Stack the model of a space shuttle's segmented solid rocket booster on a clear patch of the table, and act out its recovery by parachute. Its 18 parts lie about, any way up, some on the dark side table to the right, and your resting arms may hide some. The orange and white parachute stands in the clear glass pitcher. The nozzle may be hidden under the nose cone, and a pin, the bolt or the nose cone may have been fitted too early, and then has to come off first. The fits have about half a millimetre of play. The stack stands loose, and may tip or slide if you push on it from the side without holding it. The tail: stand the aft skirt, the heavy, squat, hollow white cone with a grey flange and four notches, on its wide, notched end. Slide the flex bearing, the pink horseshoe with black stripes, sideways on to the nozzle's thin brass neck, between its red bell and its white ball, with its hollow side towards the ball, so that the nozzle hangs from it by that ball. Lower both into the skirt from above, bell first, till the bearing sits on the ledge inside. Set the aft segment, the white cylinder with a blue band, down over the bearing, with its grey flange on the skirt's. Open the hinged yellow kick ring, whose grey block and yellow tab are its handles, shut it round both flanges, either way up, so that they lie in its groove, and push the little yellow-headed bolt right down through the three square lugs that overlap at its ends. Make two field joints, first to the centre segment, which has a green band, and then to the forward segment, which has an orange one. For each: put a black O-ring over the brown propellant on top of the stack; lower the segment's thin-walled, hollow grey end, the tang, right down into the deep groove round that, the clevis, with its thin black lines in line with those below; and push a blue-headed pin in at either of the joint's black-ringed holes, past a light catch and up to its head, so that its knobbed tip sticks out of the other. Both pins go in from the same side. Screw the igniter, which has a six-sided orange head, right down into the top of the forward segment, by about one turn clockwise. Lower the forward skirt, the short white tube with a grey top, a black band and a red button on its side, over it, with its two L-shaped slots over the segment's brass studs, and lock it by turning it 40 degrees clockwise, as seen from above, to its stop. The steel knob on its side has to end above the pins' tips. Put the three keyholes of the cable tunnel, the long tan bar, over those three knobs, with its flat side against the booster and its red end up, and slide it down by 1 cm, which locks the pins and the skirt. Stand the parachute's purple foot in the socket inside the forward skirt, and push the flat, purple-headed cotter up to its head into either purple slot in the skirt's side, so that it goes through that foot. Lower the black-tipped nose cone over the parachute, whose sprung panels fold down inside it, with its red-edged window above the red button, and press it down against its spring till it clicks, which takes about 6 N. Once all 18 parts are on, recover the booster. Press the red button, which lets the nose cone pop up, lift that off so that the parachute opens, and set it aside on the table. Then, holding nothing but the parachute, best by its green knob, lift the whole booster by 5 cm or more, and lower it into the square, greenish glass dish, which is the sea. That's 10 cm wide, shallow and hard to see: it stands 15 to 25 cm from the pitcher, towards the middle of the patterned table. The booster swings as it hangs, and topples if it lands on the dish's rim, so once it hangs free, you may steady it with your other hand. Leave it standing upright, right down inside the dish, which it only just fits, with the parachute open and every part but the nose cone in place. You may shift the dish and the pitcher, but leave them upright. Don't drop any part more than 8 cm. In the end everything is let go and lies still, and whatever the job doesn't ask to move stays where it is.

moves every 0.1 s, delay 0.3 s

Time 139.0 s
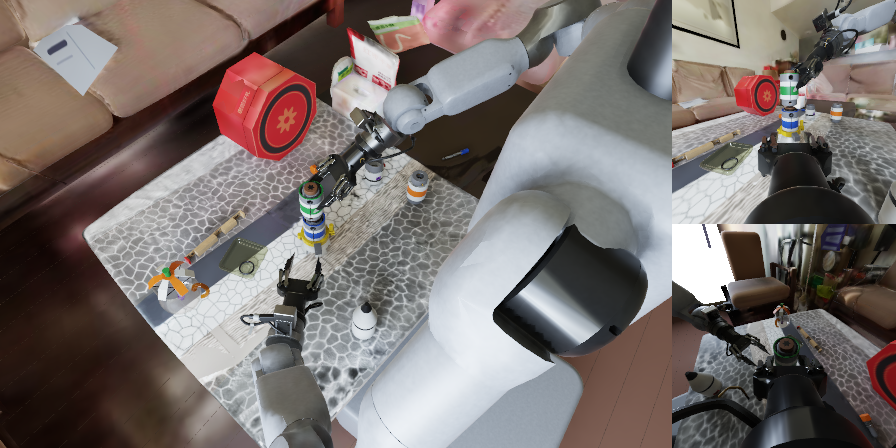C555 R484703409430564467457499590056e616619453 L482728388514521597599500486057e496645258

L503501498
L503501498
L502502498
L502502498
L501501499
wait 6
R501501500
R502502501
R502503501
R502503502
R503503502
R503504501
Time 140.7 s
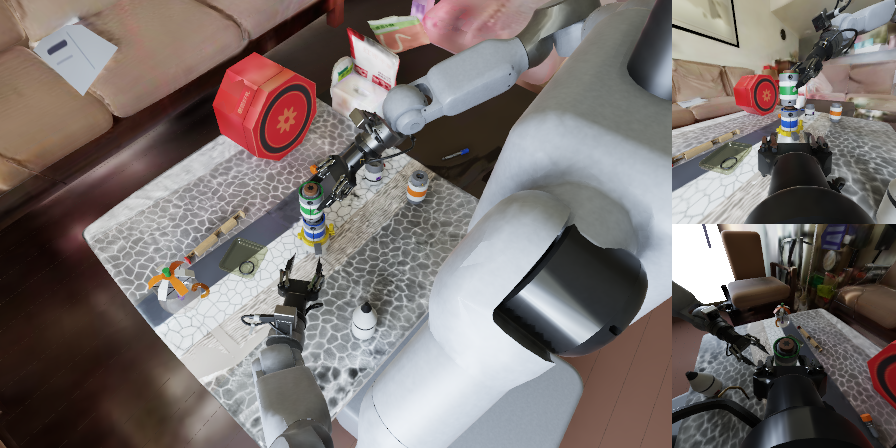C555 R484704409430564467457499590056e616619453 L483729388514521597599500485057e496645258

R503504501
R503504501
R502503501
R502503500
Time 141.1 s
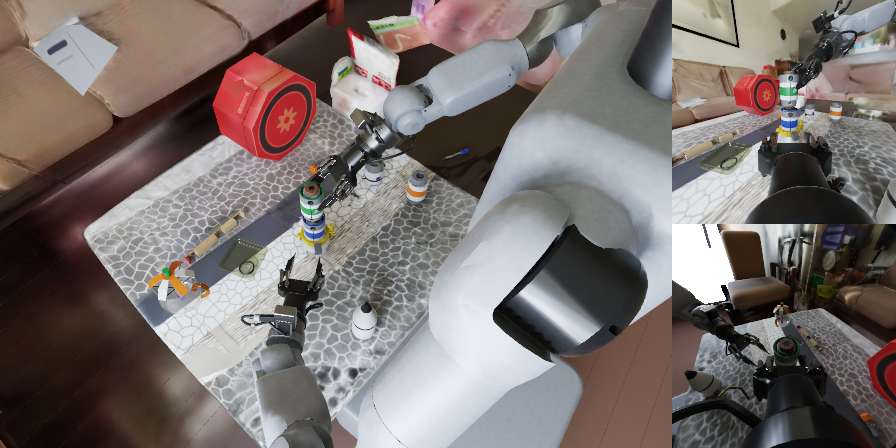C555 R484705409430564467457499590056e616619453 L483729387514521597599500485057e496645258

R502504500
R502505500
R501507500
R500508499
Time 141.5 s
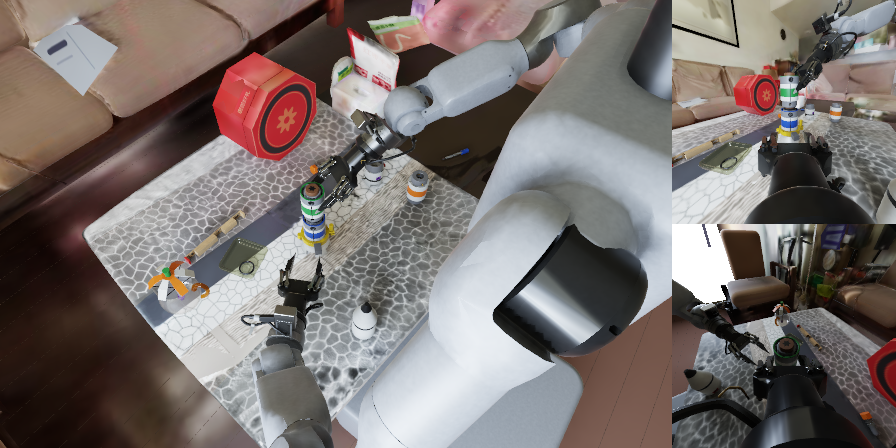C555 R485706409430564467457499590056e616619453 L483729387514521597599500485057e496645258

R501509498
R501510499
R501507499
R501506500
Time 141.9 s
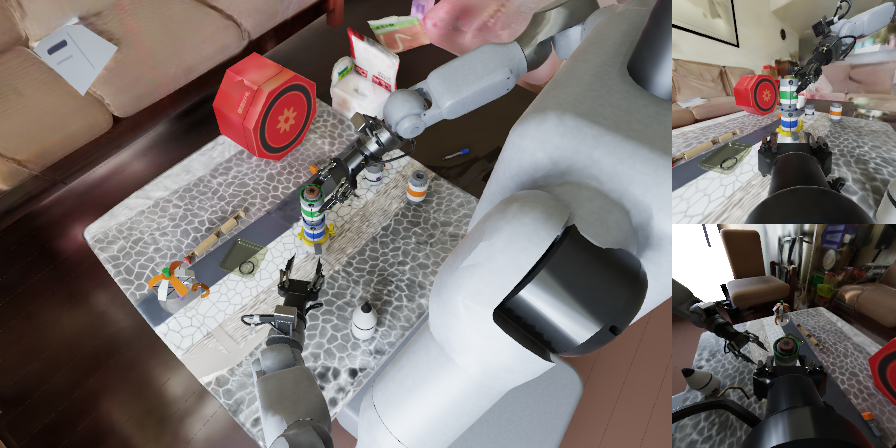C555 R485708409430564467457499590056e616620452 L483729387514521597599500485057e496645258

R501507500
R501507500
R501507500
R501508499
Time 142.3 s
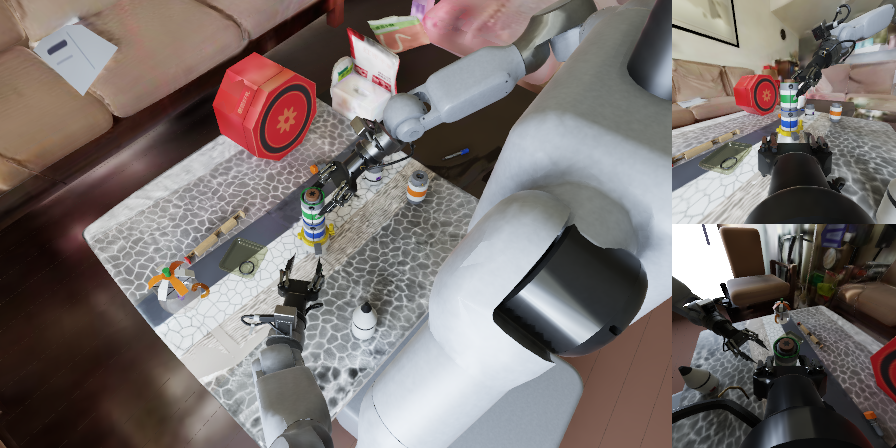C555 R484710409430564467457499590056e615621452 L483729387514521597599500485057e496645258

R501507499
R501504500
R501502500
R501502500
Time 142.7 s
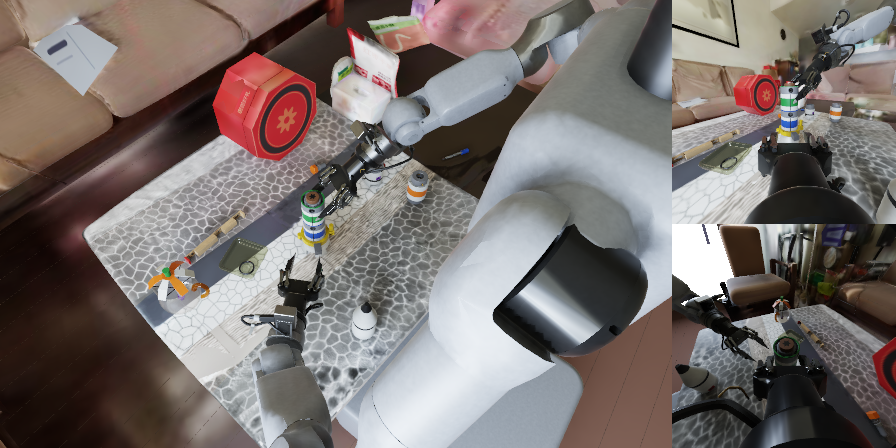C555 R484712409430564467457499590056e614622452 L483729387514521597599500485057e496645258

R501502500
R501502500
R501502500
R501502500
R501502500
R501502500500500500520 L499488505493504502523
R501501500500500500520 L498475509486508505523
R501500500500500500518 L494449520481514509516
R500499499500500500506 L499439525476518509500
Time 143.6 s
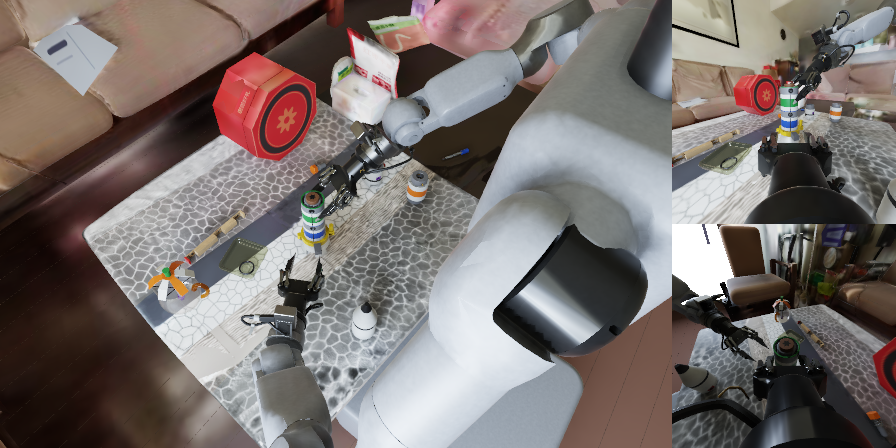C555 R484713409430563467457499590057e614622451 L483730387516527595599499483064e492641257

R511489505 L498435527479518509500
R523478510 L499444524482516508500
R530474516 L500464516487511506500
R530474515 L499472515492507505500
